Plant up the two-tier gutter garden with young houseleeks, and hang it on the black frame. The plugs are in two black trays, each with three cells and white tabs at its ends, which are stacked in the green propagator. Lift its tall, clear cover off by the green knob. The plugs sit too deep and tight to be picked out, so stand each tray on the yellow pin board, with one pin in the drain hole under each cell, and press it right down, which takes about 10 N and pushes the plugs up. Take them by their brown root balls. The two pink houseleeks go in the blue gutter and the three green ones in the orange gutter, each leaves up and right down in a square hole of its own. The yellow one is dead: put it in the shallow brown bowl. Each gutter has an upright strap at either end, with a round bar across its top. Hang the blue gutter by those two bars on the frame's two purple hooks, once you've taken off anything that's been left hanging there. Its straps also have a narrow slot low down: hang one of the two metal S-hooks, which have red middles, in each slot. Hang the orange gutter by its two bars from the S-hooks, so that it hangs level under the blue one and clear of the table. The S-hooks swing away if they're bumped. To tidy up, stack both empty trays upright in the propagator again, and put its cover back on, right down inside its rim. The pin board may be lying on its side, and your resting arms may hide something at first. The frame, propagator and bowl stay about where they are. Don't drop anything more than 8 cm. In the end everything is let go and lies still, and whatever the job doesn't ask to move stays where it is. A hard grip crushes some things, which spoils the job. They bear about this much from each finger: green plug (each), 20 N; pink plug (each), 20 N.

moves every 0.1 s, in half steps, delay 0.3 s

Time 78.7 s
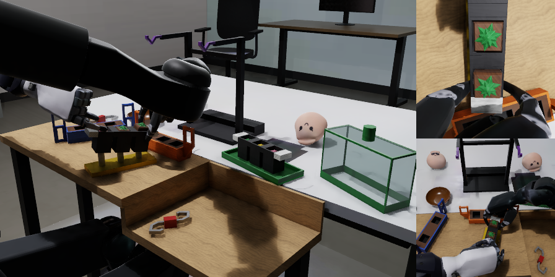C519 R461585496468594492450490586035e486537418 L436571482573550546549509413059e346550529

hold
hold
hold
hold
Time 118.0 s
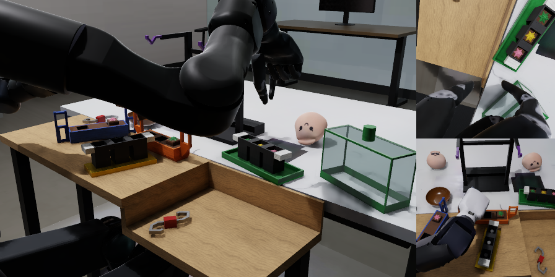C519 R528552457501600501542499591035e496531384 L454573515512588547596478517026e370563514

L523522494488466502500
L524518498490464500500e562540374
L522528486486466500500
L525532480486470502500
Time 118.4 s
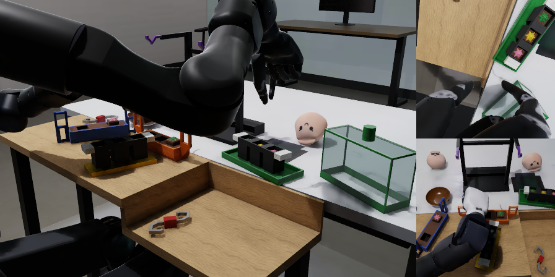C519 R528552457501600501542499591035e496531384 L456575520499589546588479543026e379570501

L516522489492476499500
L511518490494486499500
L505514495496490499500e518504448
L502506502498494498500e514506449
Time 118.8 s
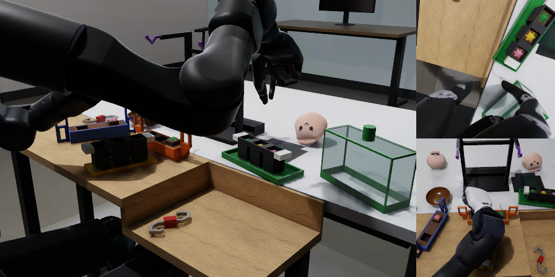C519 R528552457501600501542499591035e496531384 L458580521488591539574482564026e388575483

L502512488
L498516486
L491514497500498500500e498510464
L492508503e501508457
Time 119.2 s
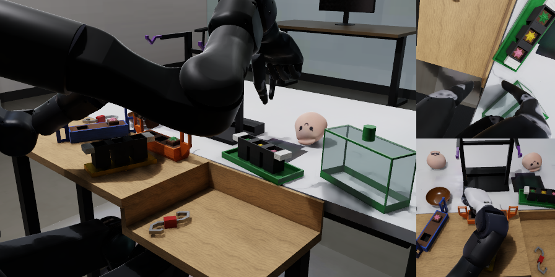C519 R528552457501600501542499591035e496531384 L459581522486592537569482570026e391575476

L501508492
L506504489
L503498495
hold
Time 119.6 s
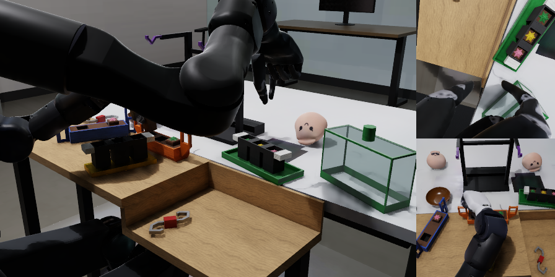C519 R528552457501600501542499591035e496531384 L457584522486592536568483571026e391577471

hold
hold
L498502500
L496504501
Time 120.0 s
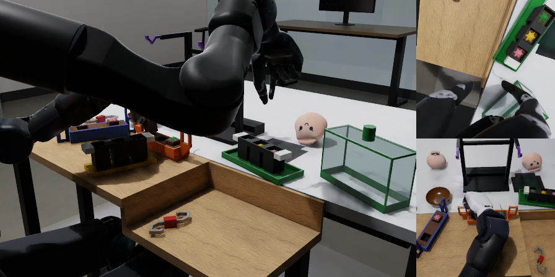C519 R528552457501600501542499591035e496531384 L458584521486592536569483571026e391577469

L492510501
L490510502500502500500e493508473
L488510500e493508471
L487512494
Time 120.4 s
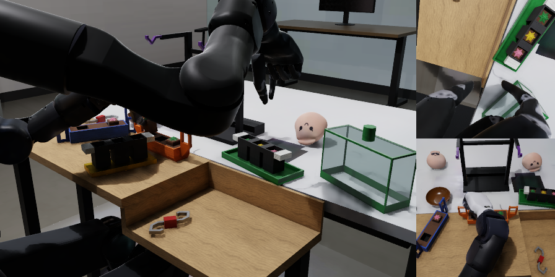C519 R528552457501600501542499591035e496531384 L457584521486592536569483570026e391577469

L488514492498502502500
L489510498
L494512499499500506500
L496514501500500510500
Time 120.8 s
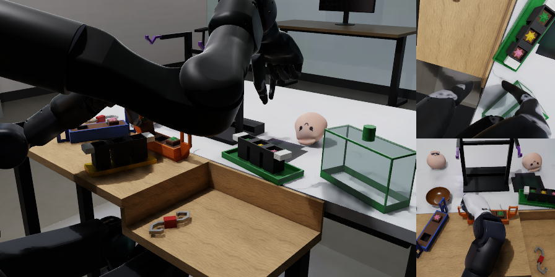C519 R528552457501600501542499591035e496531384 L455586521487592537570483570026e390578466

L498516502500500512500
L502516502500498512500e511494492
L500512502499498508500e509494490
L502506498
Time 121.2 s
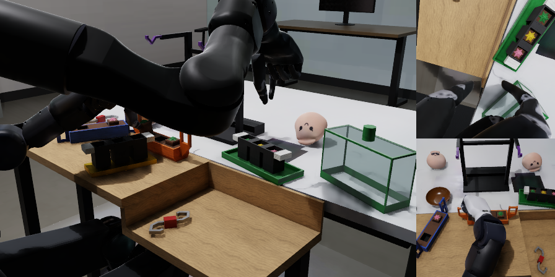C519 R528552457501600501542499591035e496531384 L455587521484591537571484569026e389579465

L504500497
hold
hold
hold
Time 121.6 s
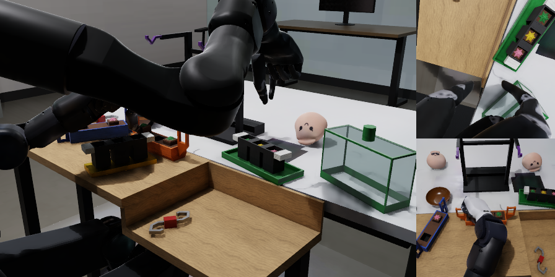C519 R528552457501600501542499591035e496531384 L454589521479591537571488570026e390578464

L500500500500500500519
L500500500500500500519
L500500500500500500509
hold
hold
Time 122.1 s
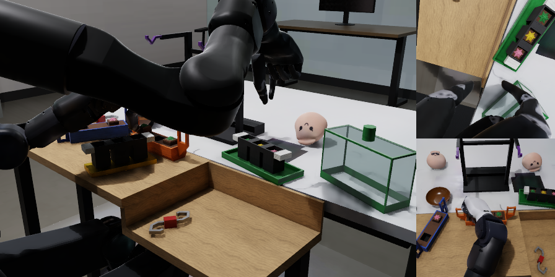C519 R528552457501600501542499591035e496531384 L454589521479591536571488570030e391578464

hold
L499486494
L498472486
L497454484505506495500
Re505480491 L497444482509510494500
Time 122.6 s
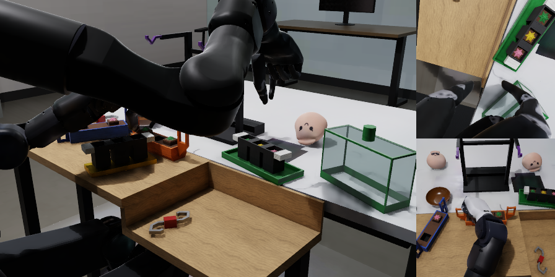C519 R528552457501600501542499591035e496531384 L454589521479591536571489570034e391578464

Re506476489 L488448490515516491500
R506494497 L484454499519522491500
R504492499 L477464508523526490500
L474468514525526492500
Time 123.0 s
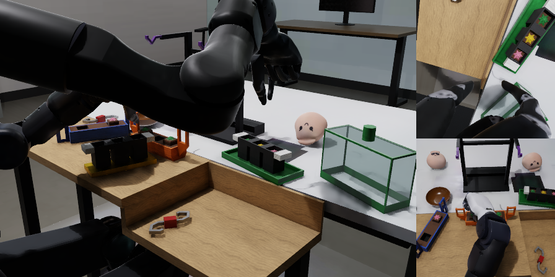C519 R527553457500600501541499591035e497530384 L454580518483589542574483565034e390578464

R498506500 L470470517525526494500
Re505480493 L470468517527528493500
R475510510499492506500e503486495 L470470513527528493500
R456510513499484506500 L467474510527528493500e420514570
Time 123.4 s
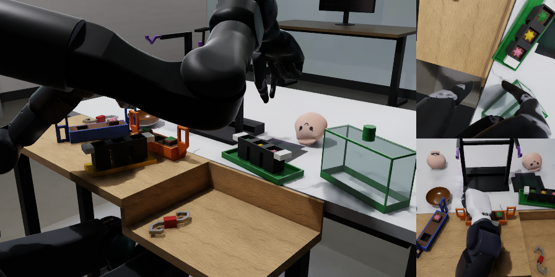C519 R528552457501600501542498591035e497528383 L453570518499582557583469546034e383582468

R437516525501478508506 L467486499524524498500e424510565
R427526526499476508506 L467494497522518500500
R425532527498474511500 L470498491518518501500
R423534527498474512505e498506511 L473502482516518501500
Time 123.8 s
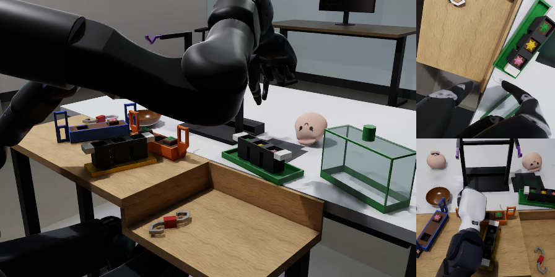C519 R523553459498600501537499593036e497527382 L450563517517570569588458522034e371585477

R421536527498474512505e500502512 L472504476519518503500e436498543
R425528527500474510500 L471508474519520505500e437494547
R453512520501484506500 L476504492513512504500
R449518521499482506505 L476504492511510502500
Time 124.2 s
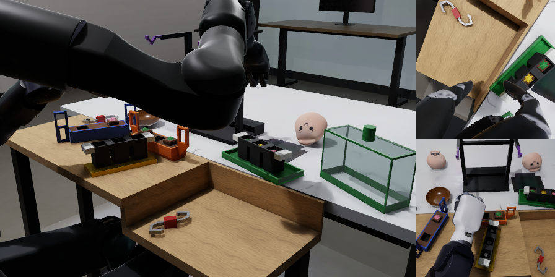C519 R510558464491600499522502598039e497529384 L446561514527561575589455504034e361586484

R435522525499478508505 L478504477514516502500
R420528530500474512500 L475504470517520503500e447486537
R442522520499482508500e501498516 L479508485511512504500e462484537
R442522520499482508506e501496516 L480502489512510502500
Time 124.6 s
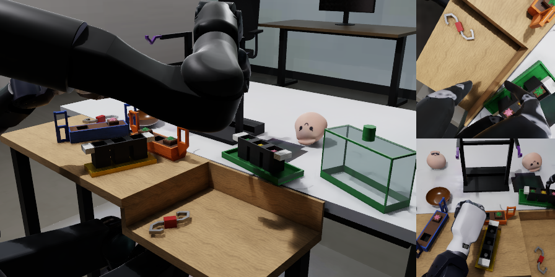C519 R501561468488599498510503599041e496530387 L443561510534553577590457490034e353585490

R439518522499478508506 L479498483516514501500
R428516530502474510500 L475498474518520501500
R445516521501482508500 L480504487512512502500
R443520522499482508505 L477508486511512504500e466480530
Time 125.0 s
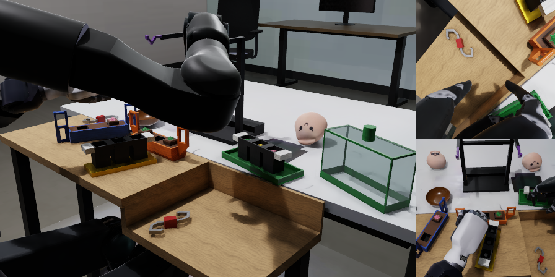C519 R490565471483598495497504600043e496532391 L441561505542547578589460477034e346584495

R433524523500478510505 L478508475513516504500e463476535
R419528528500474512500e490510538 L473504474517520503500
R440518520500482510500e494500527 L480500491512512502500
R446514519499484508505 L478508487511512504506
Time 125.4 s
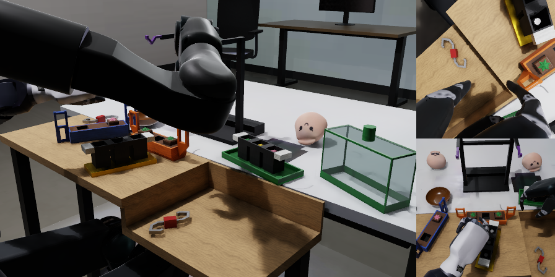C519 R481568476480598494484503599045e495534395 L438562500550541577586463464034e340581499

R438514527501480508505 L474516476511516506506
R422524529500474512505 L468520469513520508505
R439518520500482510500 L477518484509512507500
R440520520499484508505 L472524480510516509506e465474524
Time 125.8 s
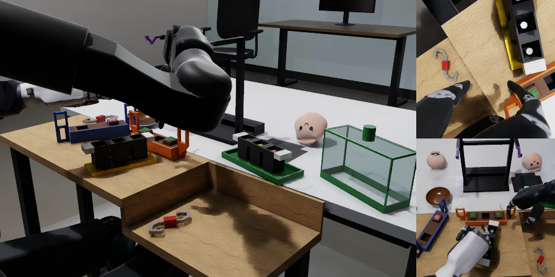C519 R470572480476597490472502596047e493536401 L435562496557535574582468452036e334578503

R433526523500480510505 L468530469512522510506e460468527
R433526523500478510500 L467528473512520510505
R440526520499484508500 L463528472514522510507
R450526514499488506500 L459532462514526510506
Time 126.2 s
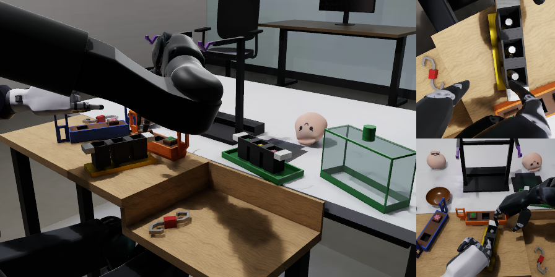C519 R460575484473595487460501592049e490539407 L430567489565533568576476440040e328574506

R463520508499490506500 L465530473510520511500
R478512504501496504500 L470526481510516511507
R490506502 L472524478510516509507
R494506499 L474522476509516507505
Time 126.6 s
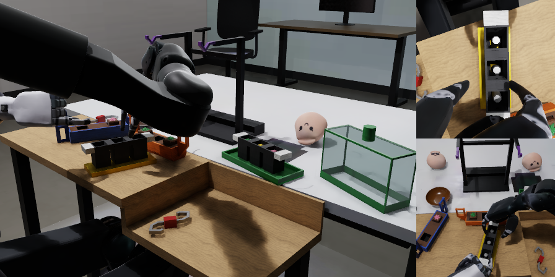C519 R452579487471594484451499587050e487542413 L425571482574531560566485426045e322570510

R493508497 L477518482507512507500e491476520
R493508497 L484514488505508505500e499480520
R495506497e504492501 L491504495504506501500
R498502498e504490501 L493500497504506499500
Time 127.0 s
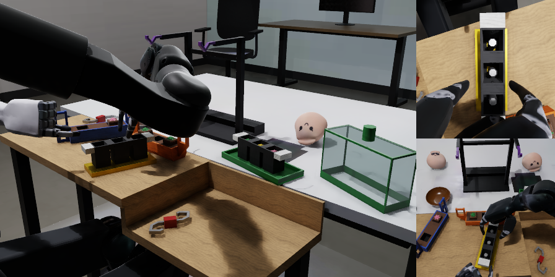C519 R451580488470594485451499587050e486542414 L420576477578532553558493419049e319566512

L490504491502508502500
R503494504 L491506493504506501500
L491506493505506503500
L490508491503506504500e502486514
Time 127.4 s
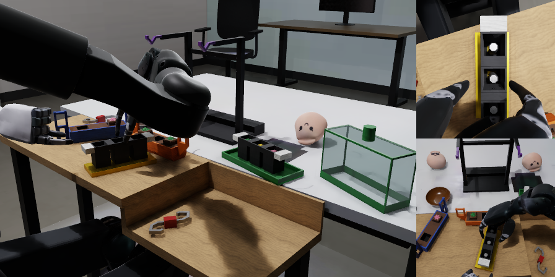C519 R449582487469594483450499587050e486542414 L418578475580532550554496416049e319564514

L493504495
hold
L501494506
L500496502
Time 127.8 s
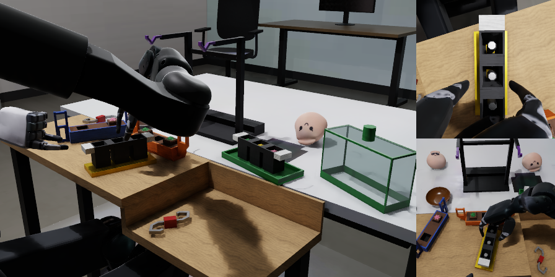C519 R450581488469594484451499587050e486542414 L417580473582534547550499414049e319563515

hold
hold
hold
hold
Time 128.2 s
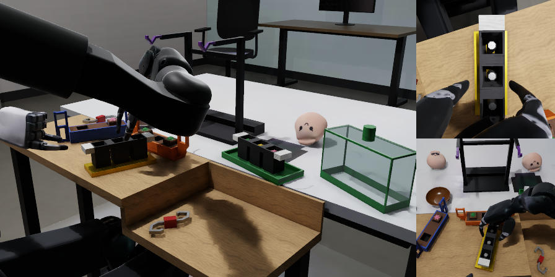C519 R450581488469594484451499587050e486542414 L417580473582533547550500413049e319562516

hold
R498508500
R496514499
R494522499498498500500
R492528499
R488530502
R486530500
